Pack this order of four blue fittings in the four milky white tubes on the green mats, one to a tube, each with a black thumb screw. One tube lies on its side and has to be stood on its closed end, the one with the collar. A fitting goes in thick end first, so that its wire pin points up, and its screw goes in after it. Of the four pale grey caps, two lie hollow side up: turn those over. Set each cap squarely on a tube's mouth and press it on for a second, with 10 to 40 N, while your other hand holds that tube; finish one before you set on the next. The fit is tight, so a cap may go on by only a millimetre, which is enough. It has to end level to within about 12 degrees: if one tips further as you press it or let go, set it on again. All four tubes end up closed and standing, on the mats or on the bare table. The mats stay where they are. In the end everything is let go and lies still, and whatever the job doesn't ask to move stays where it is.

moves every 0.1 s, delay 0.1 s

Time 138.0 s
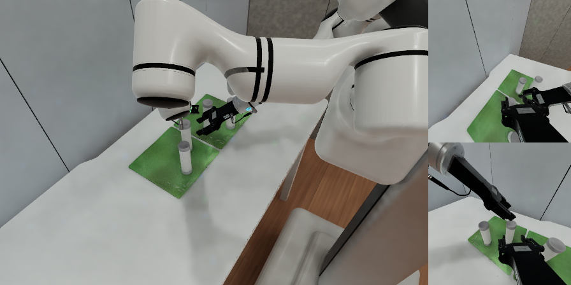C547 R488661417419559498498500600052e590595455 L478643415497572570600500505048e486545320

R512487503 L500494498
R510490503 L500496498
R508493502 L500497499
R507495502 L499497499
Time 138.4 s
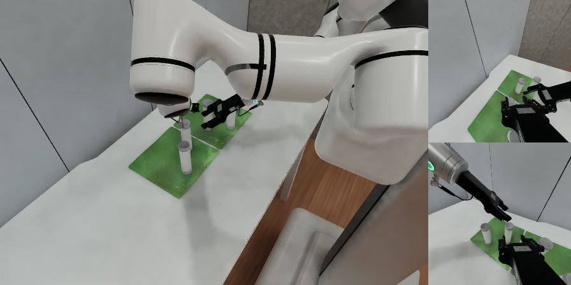C547 R491655418419559498498500600052e592592458 L478641414497572570600500505048e487543319

R506495502 L499497499
R505496502 L499497499
R505495502 L500497499
R505494501 L500497499
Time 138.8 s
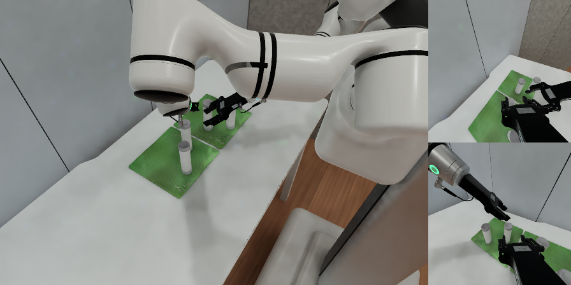C547 R493652418419559498498500600052e592591460 L478640414497572570600500505048e487542318

R503495501 L500497499
R502498502 L499498499
hold
hold
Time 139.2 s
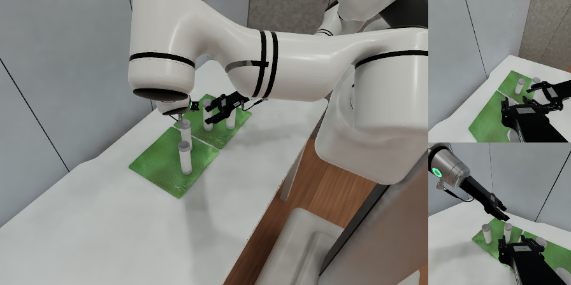C547 R494650418419559498498500600052e593591461 L478639414497572570600500505048e487541318

hold
hold
hold
hold
hold
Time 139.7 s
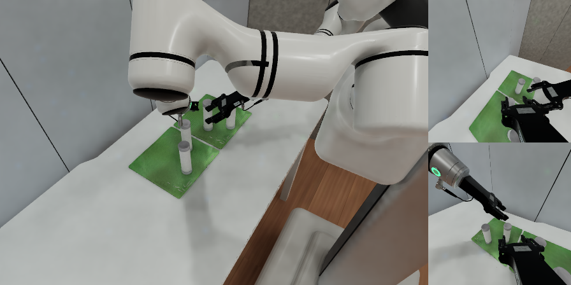C547 R494651418419559499498500600052e593590461 L478639414497572570600500505048e487541318

hold
hold
hold
hold
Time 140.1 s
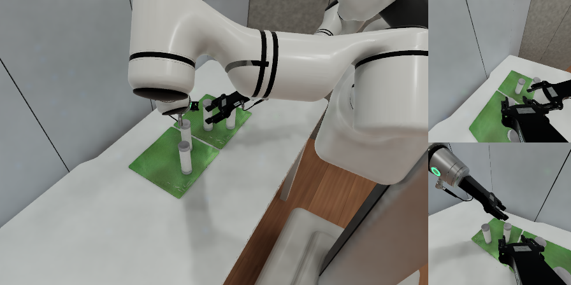C547 R494651418419559499498500600052e593590461 L478639414497572570600500505048e487541318

hold
hold
hold
hold
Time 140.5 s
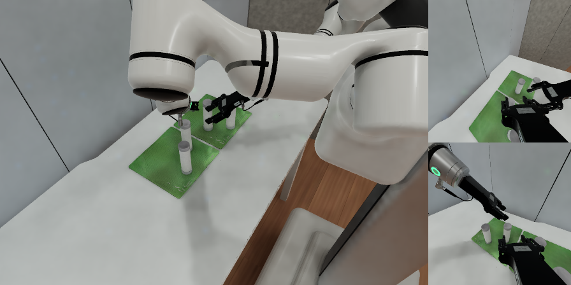C547 R494651418419559499498500600052e593590461 L478639414497572570600500505048e487541318

hold
hold
hold
hold
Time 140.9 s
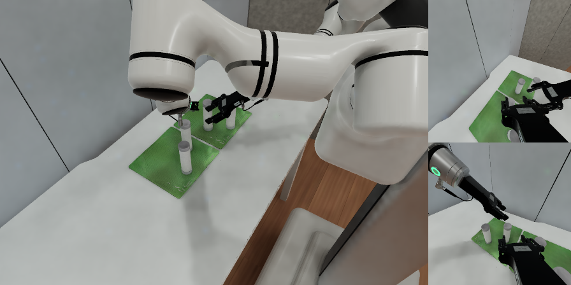C547 R494651418419559499498500600052e593590461 L478639414497572570600500505048e487541318

done
